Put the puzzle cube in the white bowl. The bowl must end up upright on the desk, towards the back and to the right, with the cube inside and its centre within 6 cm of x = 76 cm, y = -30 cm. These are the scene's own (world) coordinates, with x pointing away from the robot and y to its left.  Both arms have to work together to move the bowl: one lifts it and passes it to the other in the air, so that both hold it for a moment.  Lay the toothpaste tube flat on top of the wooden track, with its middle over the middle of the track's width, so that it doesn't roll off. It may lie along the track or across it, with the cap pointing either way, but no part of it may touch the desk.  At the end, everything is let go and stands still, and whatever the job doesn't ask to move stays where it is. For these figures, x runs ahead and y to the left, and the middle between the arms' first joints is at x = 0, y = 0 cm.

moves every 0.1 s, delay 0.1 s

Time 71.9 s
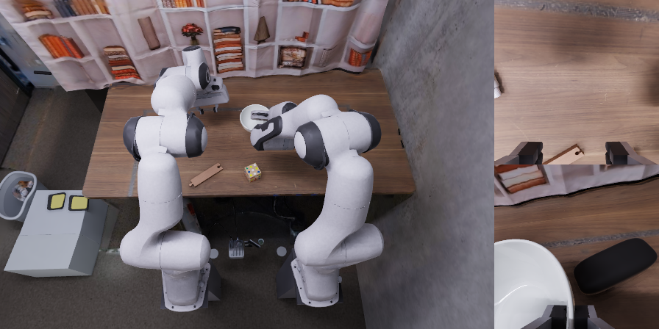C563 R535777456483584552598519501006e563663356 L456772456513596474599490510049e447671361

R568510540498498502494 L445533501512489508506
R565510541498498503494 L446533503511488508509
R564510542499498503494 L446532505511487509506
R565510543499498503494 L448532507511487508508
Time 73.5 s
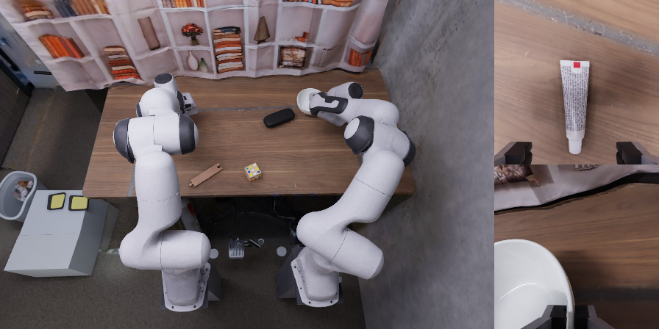C563 R598795492482584552598520502006e601694370 L423792457501600500594499535063e442674362

R502513506 L500502504
R502508505 L501501503
R502505504 L501500502
R501504503
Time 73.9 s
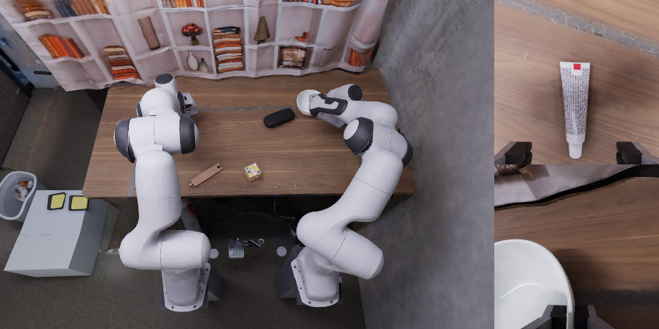C563 R598797493482583552598520502006e602697371 L423793458500600500594500535063e442674363

R501503503
R501504503
R501504502
R502503501499500501519
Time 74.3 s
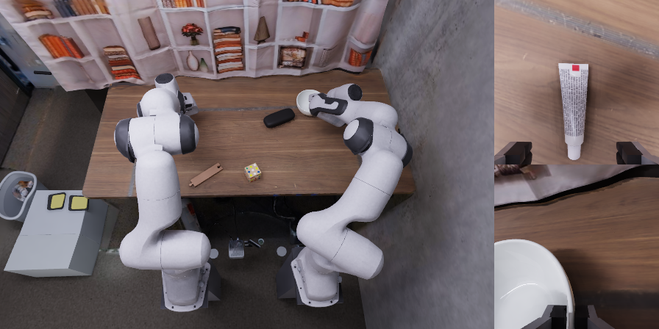C563 R598798493481584551598520503006e602698371 L423793459500600500594500535063e442674363

R502502500499501501519
R501500500499501501518
R499501498
R498503497
